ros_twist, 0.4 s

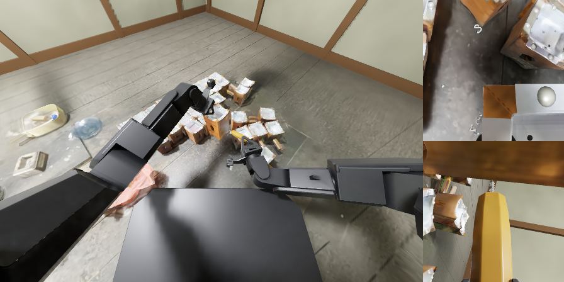R 492 -118 300, 96 22 -14, 11 16 98, 22. L 633 23 321, 23 -49 -84, -63 -73 26, 11. Base. Camera 216 25 769, 50 -1 -87, 0 -100 1

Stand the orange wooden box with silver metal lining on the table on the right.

right_twist: {linear: {x: 0.007, y: 0.007, z: 0.002}, angular: {x: 0.00, y: -0.02, z: 0.00}}
right_gripper: {position: 0.000}
left_twist: {linear: {x: 0.000, y: -0.001, z: 0.002}, angular: {x: 0.00, y: -0.01, z: 0.00}}
left_gripper: {position: 0.000}
cmd_vel: {linear: {x: 0.000, y: 0.000}, angular: {z: 0.000}}
